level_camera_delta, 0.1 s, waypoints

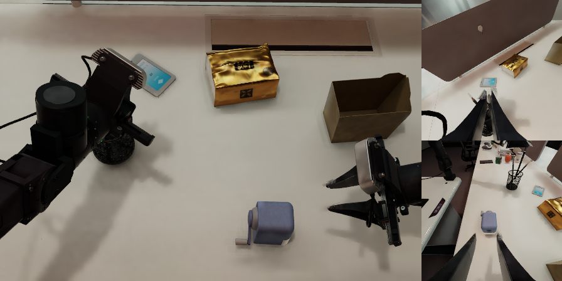R 219 703 307, -86 50 2, 3 2 100, 33. L -113 640 465, 35 36 87, 85 28 -45, 9. Camera 866, 3 87 50, 100 -3 0

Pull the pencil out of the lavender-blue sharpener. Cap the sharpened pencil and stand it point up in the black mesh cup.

R500500500500498500501 L500542506500501500491
